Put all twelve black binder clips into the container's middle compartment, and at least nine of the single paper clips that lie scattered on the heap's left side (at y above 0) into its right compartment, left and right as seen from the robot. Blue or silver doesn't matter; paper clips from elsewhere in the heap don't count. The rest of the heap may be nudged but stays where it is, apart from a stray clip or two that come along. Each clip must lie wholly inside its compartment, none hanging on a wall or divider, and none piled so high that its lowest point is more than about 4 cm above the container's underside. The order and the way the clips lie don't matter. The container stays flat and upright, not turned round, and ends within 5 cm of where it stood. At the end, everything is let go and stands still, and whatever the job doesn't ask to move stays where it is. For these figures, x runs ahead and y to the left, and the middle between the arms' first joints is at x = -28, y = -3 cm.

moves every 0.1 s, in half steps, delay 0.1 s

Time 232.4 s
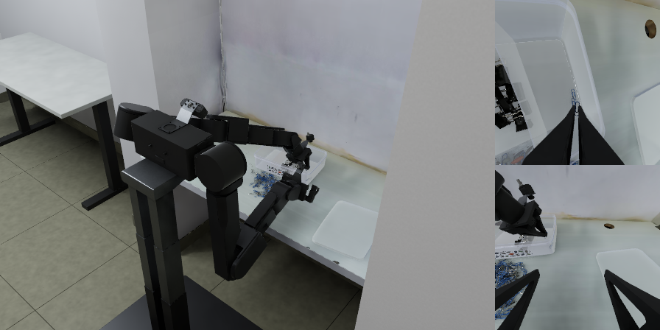C534 R557775617561536571576499435100e490787522 L565790665550587503559468426005e468726657

L503522499
L500516500
L497512501
L497508501
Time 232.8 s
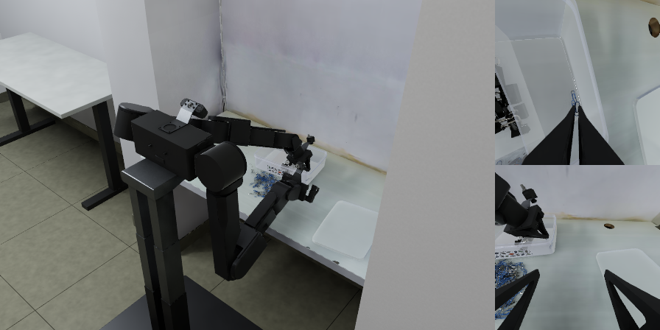C534 R557775617561536571576499435100e490787522 L565792666550587503560468426005e469726656

L499508497
L499508497
L499506497
L500504496
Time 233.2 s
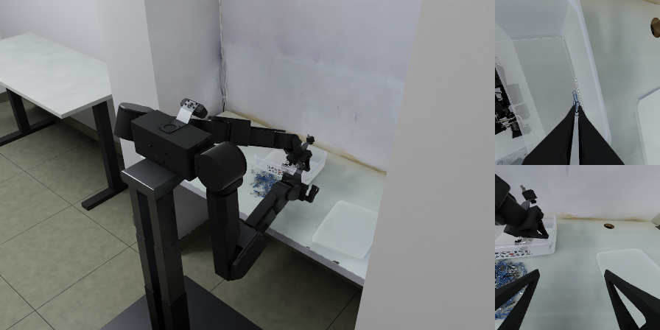C534 R557775617561536571576499435100e490787522 L565793666549587503560468427005e469726655

L500504496
L500504496
L500504496
L500504496
L502502496
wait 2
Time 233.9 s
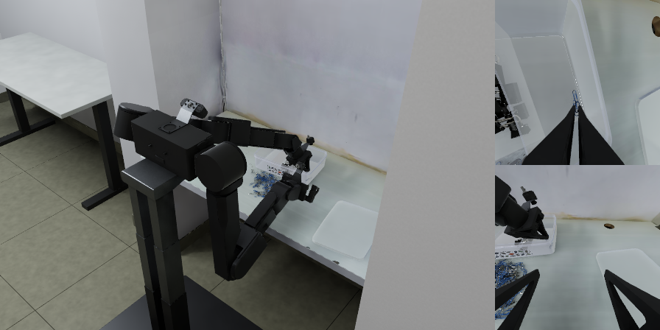C534 R557775617561536571576499435100e490787522 L565793665549587503560468427005e469726655

hold
hold
hold
hold
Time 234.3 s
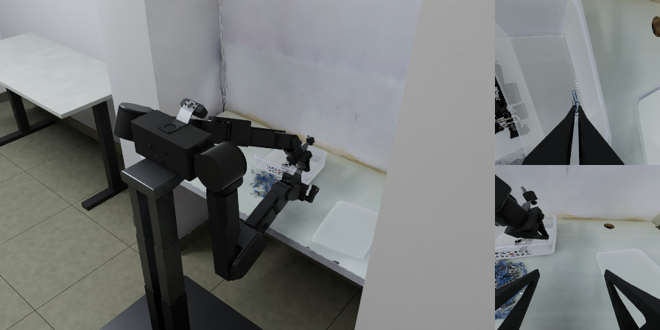C534 R557775617561536571576499435100e490787522 L565793665549587503560468427005e470726655

hold
L500500500500500500509
L500500500500500500509
L500500500500500500506
hold
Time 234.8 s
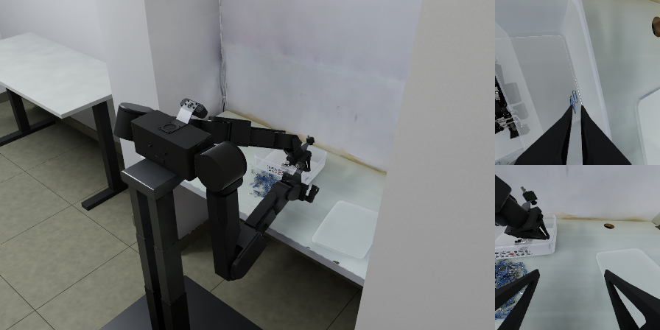C534 R557775617561536571576499435100e490787522 L565793666549587503560468427013e470726655

hold
hold
L485472500
L469444501
